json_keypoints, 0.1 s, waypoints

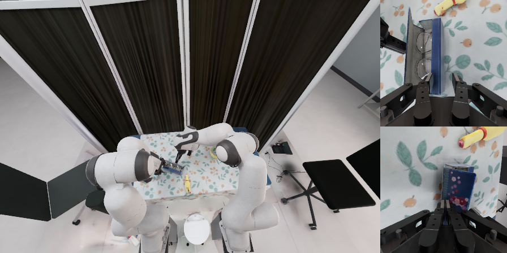R 429 121 62, -36 38 -85, -84 27 48, 1. L 372 220 50, 8 -44 -89, -89 37 -26, 36. Camera -95 15 1133, 64 -1 -77, -3 -100 -2
{"right": {"points": [472.0, 75.8, 164.5, 437.6, 118.4, 57.2, 419.6, 124.2, 67.4]}, "left": {"points": [361.8, 272.6, 157.6, 346.7, 229.9, 43.0, 396.3, 209.5, 57.6]}}

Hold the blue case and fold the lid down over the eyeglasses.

{"right": {"points": [458.6, 74.1, 175.9, 426.0, 114.3, 67.1, 408.7, 120.1, 76.4]}, "left": {"points": [358.5, 292.0, 184.1, 324.0, 256.9, 64.7, 409.8, 221.9, 88.4]}}
